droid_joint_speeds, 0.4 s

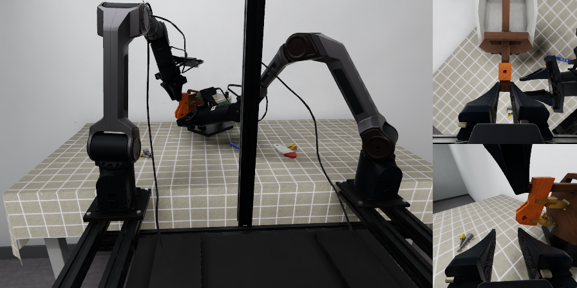R joints 49 127 -70 -7 -36 5, 361 160 95, 56 78 -30, 81 -58 -1, 40. L joints -7 107 -92 -14 65 43, 417 188 166, 21 -22 -95, -73 -68 -1, 19. Camera -560 126 375, 92 -8 -37, -8 -100 0

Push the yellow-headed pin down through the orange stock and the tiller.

[0.00, 0.00, 0.00, 0.00, 0.00, 0.00, 0.59, 0.01, -0.02, 0.03, -0.01, -0.04, 0.03, 0.68]
